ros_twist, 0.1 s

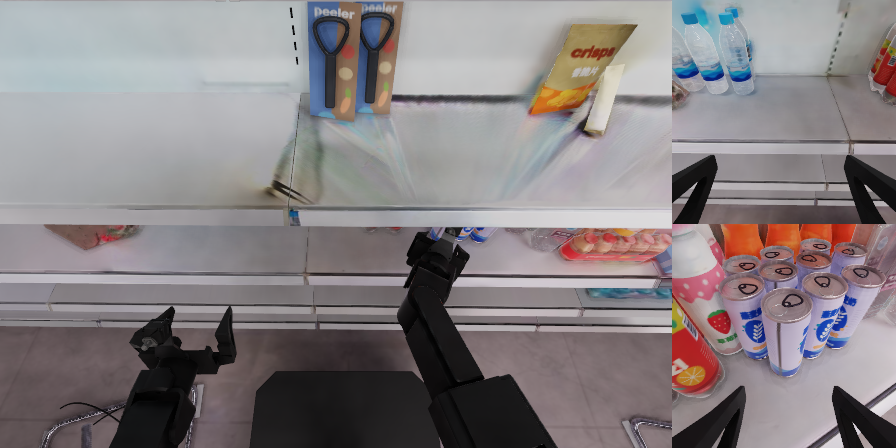R 526 -212 109, 77 -43 -46, -48 -87 0, 67. L 347 265 187, 94 1 -35, 1 -100 -1, 99. Base. Camera 218 23 717, 51 0 -86, 0 -100 0

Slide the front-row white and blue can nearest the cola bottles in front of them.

right_twist: {linear: {x: 0.022, y: -0.006, z: -0.007}, angular: {x: -0.01, y: -0.01, z: 0.09}}
right_gripper: {position: 0.068}
left_twist: {linear: {x: 0.000, y: 0.000, z: 0.000}, angular: {x: 0.00, y: 0.00, z: 0.00}}
left_gripper: {position: 0.099}
cmd_vel: {linear: {x: 0.000, y: 0.000}, angular: {z: 0.00}}
